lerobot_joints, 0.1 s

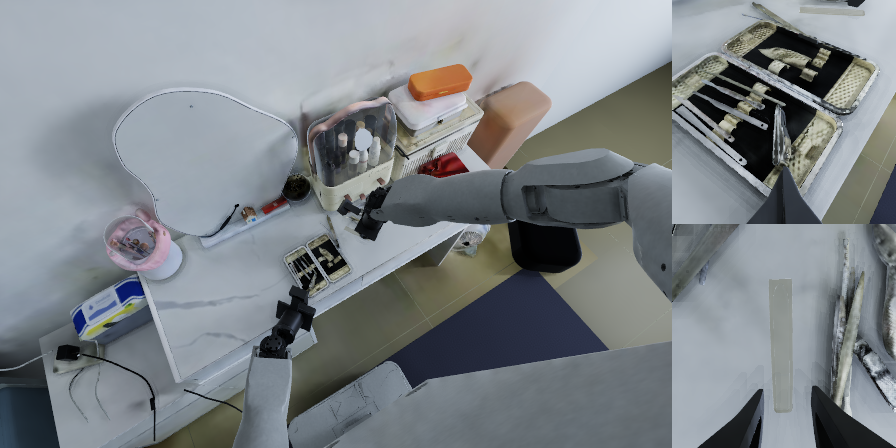R joints -42 -41 90 63 -65 -39 1, 530 -275 29, 13 8 -99, 55 -84 0, 29. L joints -5 9 -28 -64 -6 -7 23, 443 -27 23, 54 -69 -49, -78 -62 0, 0. Torso joints -52. Base. Head -28 62. Camera 181 27 966, 40 -22 -89, -49 -87 0
{"right_j1.pos": -42.5, "right_j2.pos": -40.6, "right_j3.pos": 89.8, "right_j4.pos": 63.5, "right_j5.pos": -65.0, "right_j6.pos": -38.7, "right_j7.pos": 1.0, "right_grip.pos": 32, "left_j1.pos": -4.6, "left_j2.pos": 9.2, "left_j3.pos": -27.5, "left_j4.pos": -64.2, "left_j5.pos": -5.9, "left_j6.pos": -7.4, "left_j7.pos": 22.5, "left_grip.pos": 0, "t1.pos": -51.8, "forward.pos": 0.0, "left.pos": 0.0, "turn_left.pos": 0.0, "pan.pos": -28.0, "tilt.pos": 62.0}

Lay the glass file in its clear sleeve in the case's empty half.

{"right_j1.pos": -42.4, "right_j2.pos": -40.1, "right_j3.pos": 90.0, "right_j4.pos": 62.5, "right_j5.pos": -64.7, "right_j6.pos": -38.3, "right_j7.pos": 1.3, "right_grip.pos": 33, "left_j1.pos": -4.8, "left_j2.pos": 9.4, "left_j3.pos": -27.5, "left_j4.pos": -64.4, "left_j5.pos": -5.9, "left_j6.pos": -7.2, "left_j7.pos": 22.6, "left_grip.pos": 0, "t1.pos": -51.8, "forward.pos": 0.0, "left.pos": 0.0, "turn_left.pos": 0.0, "pan.pos": -28.0, "tilt.pos": 62.1}
